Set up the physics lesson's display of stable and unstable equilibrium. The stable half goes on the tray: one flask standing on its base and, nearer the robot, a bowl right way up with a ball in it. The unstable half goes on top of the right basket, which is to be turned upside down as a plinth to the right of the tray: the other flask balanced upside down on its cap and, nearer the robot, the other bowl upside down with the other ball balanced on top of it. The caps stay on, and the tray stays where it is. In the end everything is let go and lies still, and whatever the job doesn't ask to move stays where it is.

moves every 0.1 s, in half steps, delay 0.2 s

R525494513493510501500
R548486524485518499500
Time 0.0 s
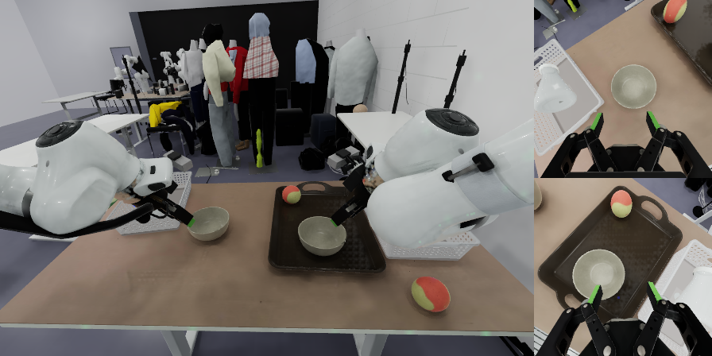C528 R548597374481585549581486556089e594486251 L436598377517587547585511448089e388488255

R563480536480522499500
R555480534480522499500
R554488531482520500495
R557488533483520498495
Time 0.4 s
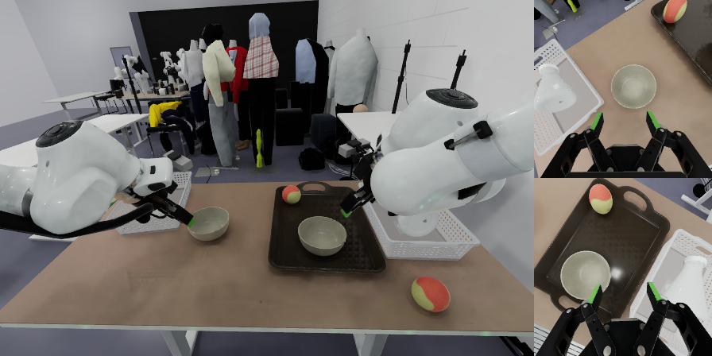C528 R558594379486590542588491546089e594486252 L436598377517587547585511448089e388488255

R558488531483520498495
R558490531481520497500
R557492533480520499500
R558492536482522500500
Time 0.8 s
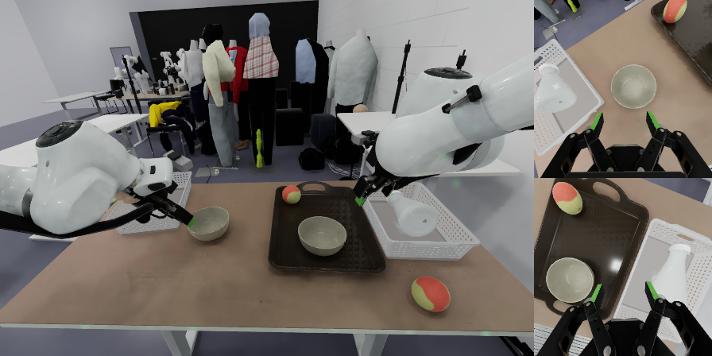C528 R569592384492594534594496535083e593486256 L436598377517587547585511448089e388488255

R556494535482520500500
R555496532483520498500
R557498533483520498495
R557500533483520498495
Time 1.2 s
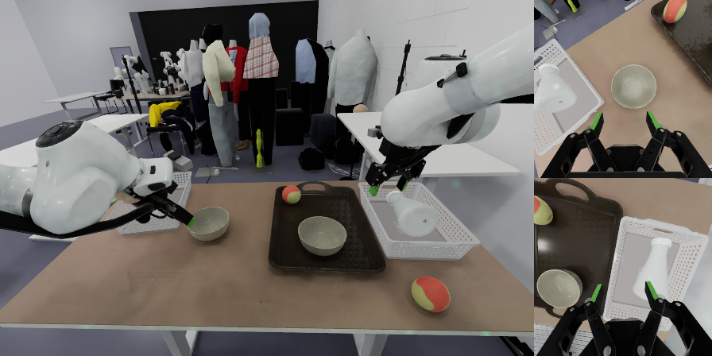C528 R583591392497598520598500518083e593488266 L436598377517587547585511448089e388488255

R553502529484518501494
R545502527487514500500
R532500521489510499500
R514500512494506499500
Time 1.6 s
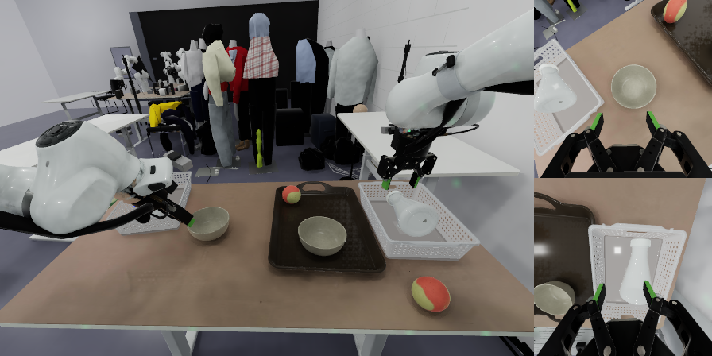C528 R593592397499599510600500505077e594490276 L436598377517587547585511448089e388488255

R513500509496504500500
R516500508496506500500
R521502511496506500500
R514502512496504500500
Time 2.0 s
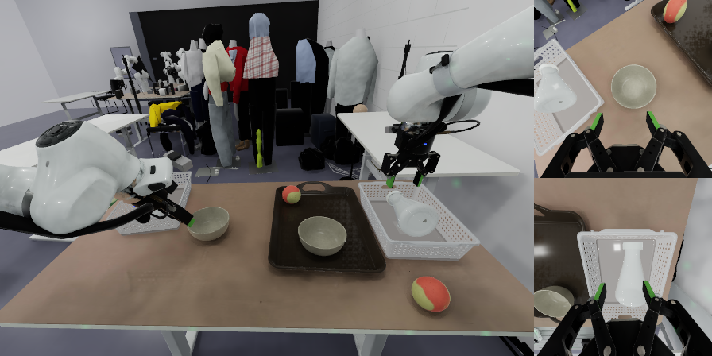C528 R599592400500600505600500499075e594492282 L436598377517587547585511448089e388488255

R510502507496504500500
R510498507496504500500
R512500508497504501500
R510500507497504501500
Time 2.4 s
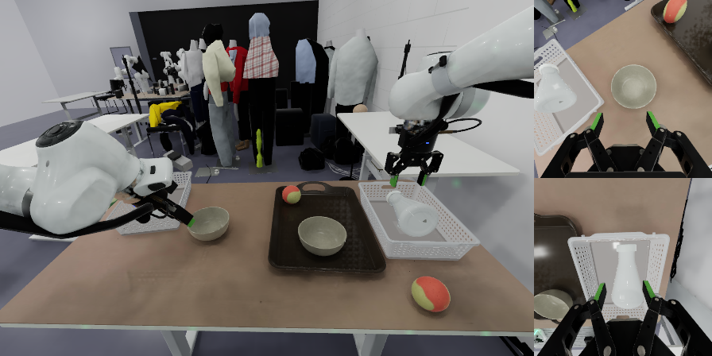C528 R602593402501600502600500496075e595493285 L436598377517587547585511448089e388488255

R504500504
hold
hold
hold
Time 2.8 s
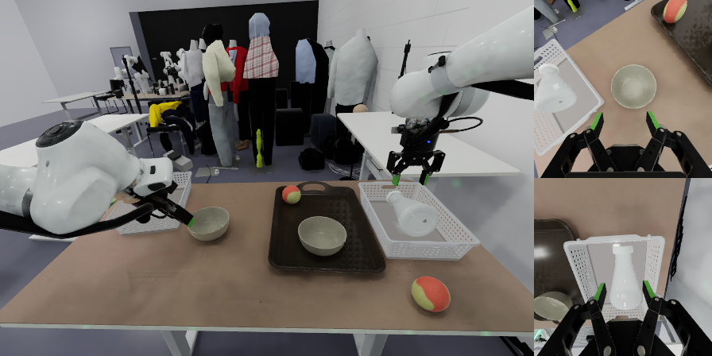C528 R604593403500600500600500494075e595494287 L436598377517587547585511448089e388488255

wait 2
R499518515489500490500
R496538530477500479500
R496556543472500475500
R499558542473500478500
R511552519483500485500
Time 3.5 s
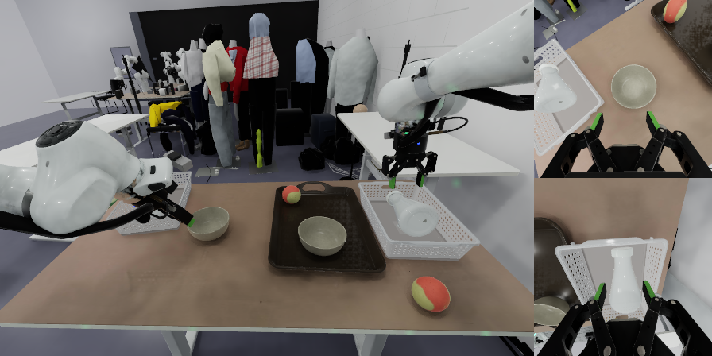C528 R603598406509599490599490495075e593499296 L436598377517587547585511448089e388488255

R512554508489500490500
R512554495496500494500
R514546494
R507522495503498499460
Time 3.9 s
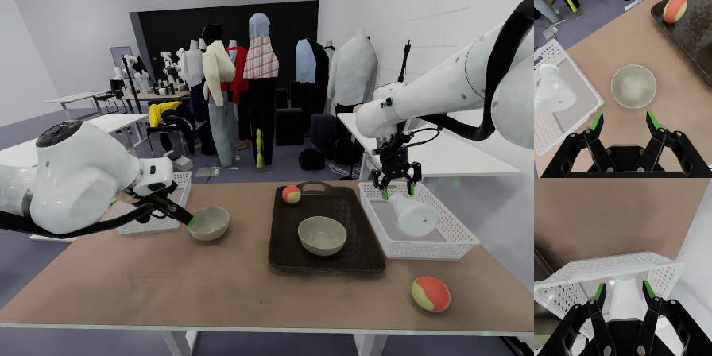C528 R604611409518596478598480496075e590510309 L436598377517587547585511448089e388488255

R504506497502498501460
R502496501500498500460
R502500501500500500460
R502502501500500500460
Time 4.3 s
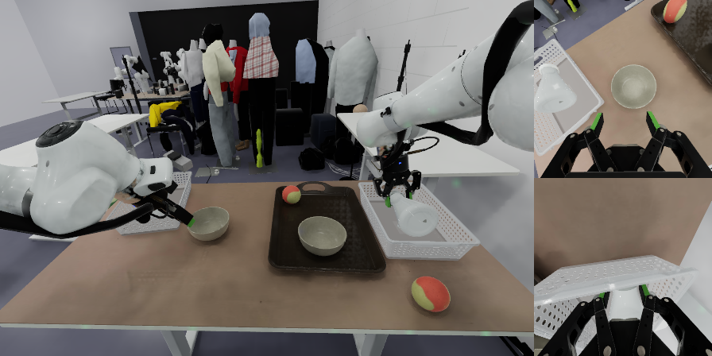C528 R605615408519596478598480497056e590511310 L436598377517587547585511448089e388488255

R502502501500500500460
R502502501500500500460
R502502501500500500460
hold
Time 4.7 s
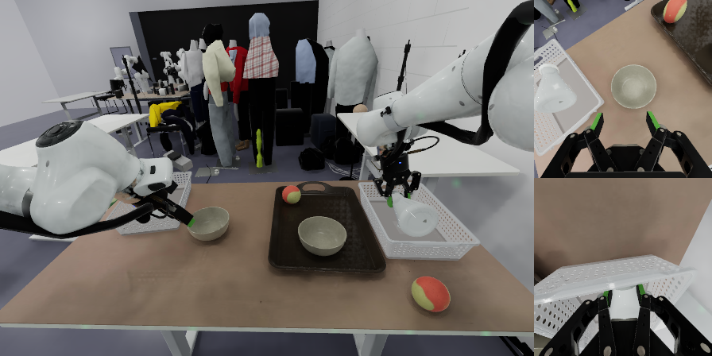C528 R605615408519596478598480497050e590511310 L436598377517587547585511448089e388488255

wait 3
R500470500502498501490
R499440502505496503490
R498402499508494506490
R495390493507494508490
R487400496512490513490
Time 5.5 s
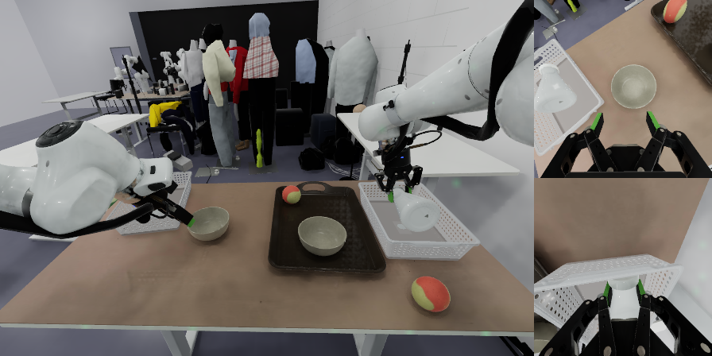C528 R605608410518597481598481498050e591508307 L436598377517587547585511448089e388488255

R478410500517488515490
R467424499521484520490
R462434499523482521490
R456452503525482521490
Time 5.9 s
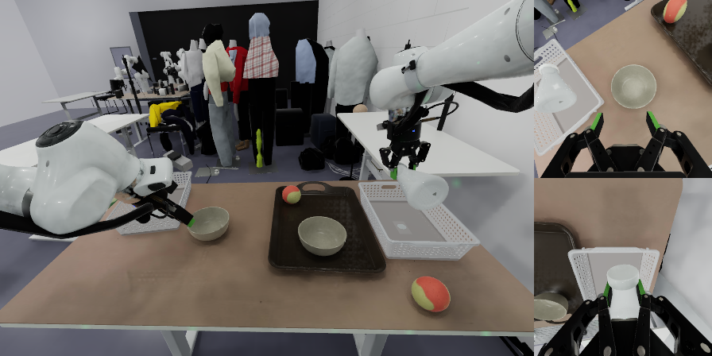C528 R602587411510599493599490505050e593500297 L436598377517587547585511448089e388488255

R455460504525482521490
R456468503525480521490
R456470503525480521490
R454476502525482521490
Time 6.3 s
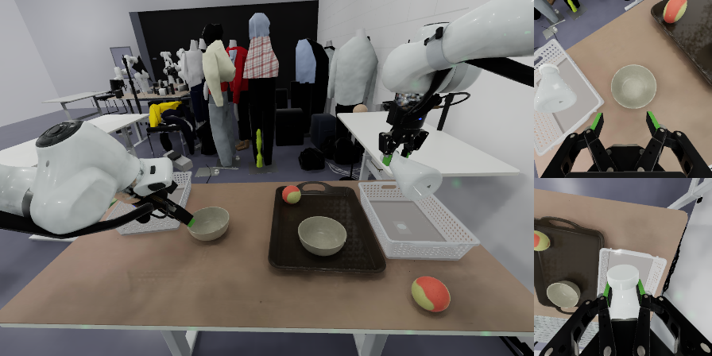C528 R594577412495599512598503518050e594494286 L436598377517587547585511448089e388488255

R453476504525482521490
R453478504525480521490
R453478504525480521490
R453482504524482523490
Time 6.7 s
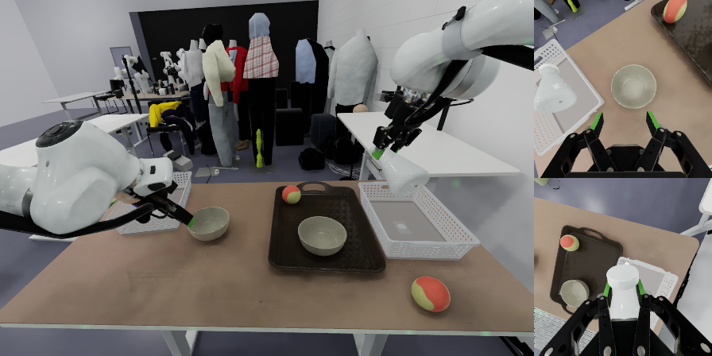C528 R585572414477593528593513533050e594491278 L436598377517587547585511448089e388488255

R453482505526482524490
R453484505527480522490
R453484504527480522490
R452486503525480521490
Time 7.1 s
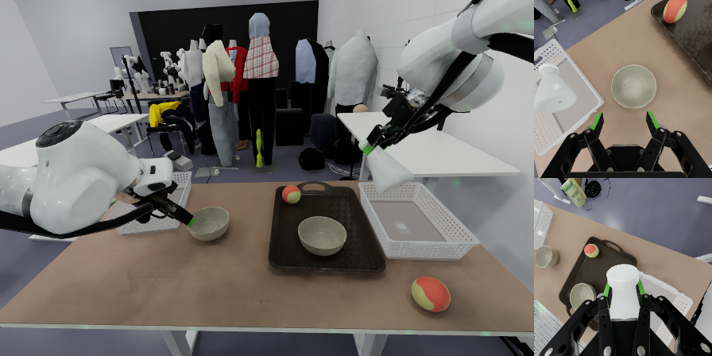C528 R576569416459582539585519549050e594489275 L436598377517587547585511448089e388488255

R453488505527480522490
R453490505527480522490
R453494505526480524490
R454494506524480523490
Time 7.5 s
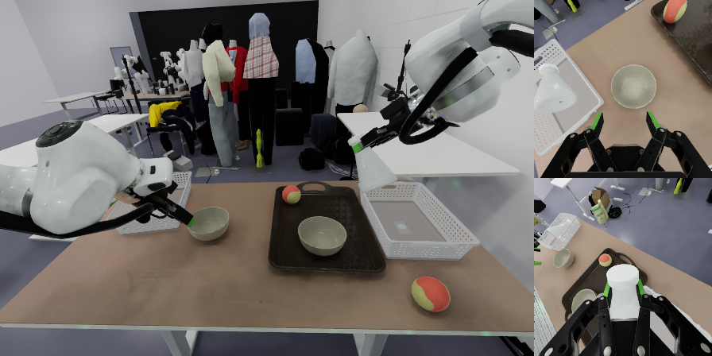C528 R568568417444569546576521562050e594489274 L436598377517587547585511448089e388488255

R456494507527480522490
R455496509527480522490
R453498508526480524490
R456500507526480524490
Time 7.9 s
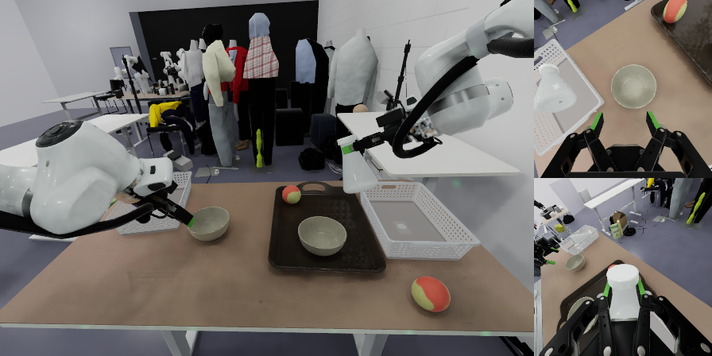C528 R558568419426548547561518577050e594491279 L436598377517587547585511448089e388488255

R456500507527480522490
R456508507527480522490
R456514507527480522490
R466528505521484520490
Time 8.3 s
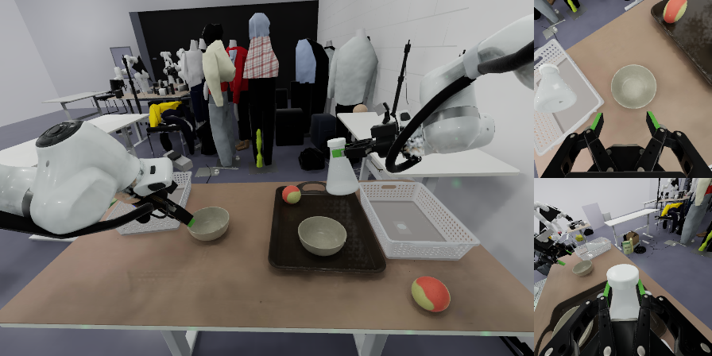C528 R549570420414527543547511588050e595495288 L436598377517587547585511448089e388488255

R478530504517488515490
R481524502514490512490
R487504500507494508490
R493504501504496504490
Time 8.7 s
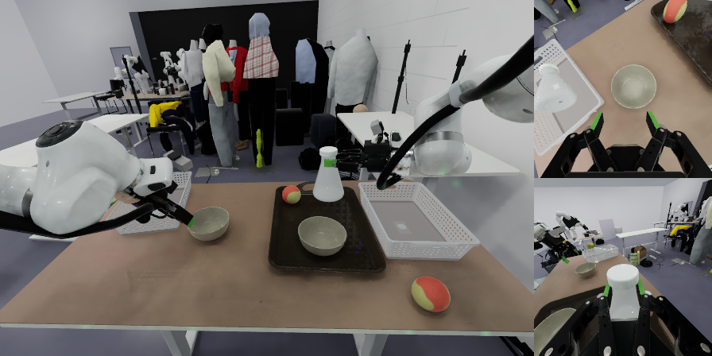C528 R544578421407511536537504593050e596501298 L436598377517587547585511448089e388488255

R494502499
R494510499
R494512499503496504490
R496502500504496504490
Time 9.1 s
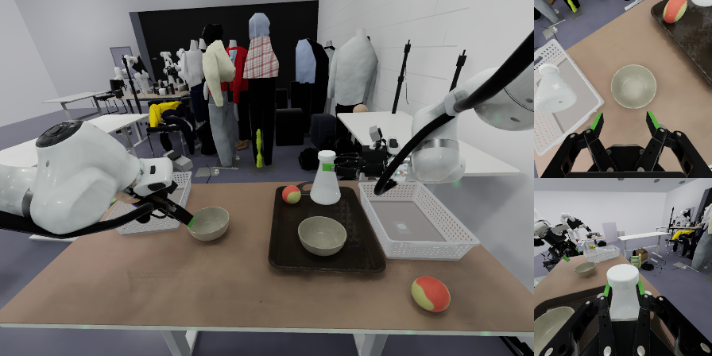C528 R543581422407509534535502594050e597504302 L436598377517587547585511448089e388488255

R496502498504498504490
R495504497
R492502498
R494498499
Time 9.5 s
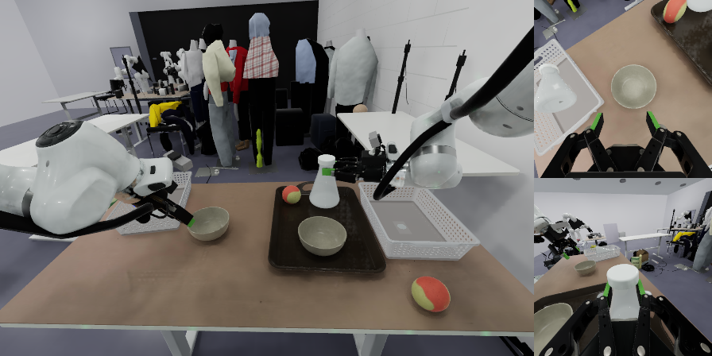C528 R543585422406507534534501594050e597506305 L436598377517587547585511448089e388488255

R496492500
R496490498
R496490498
R496490498
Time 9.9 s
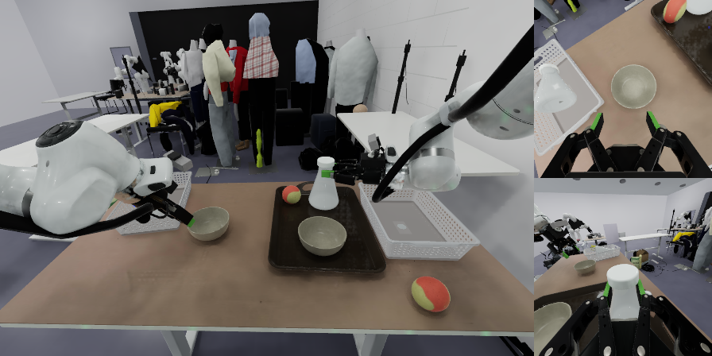C528 R542586422406506534534501594050e597506305 L436598377517587547585511448089e388488255

R498492499
R498494499
hold
hold
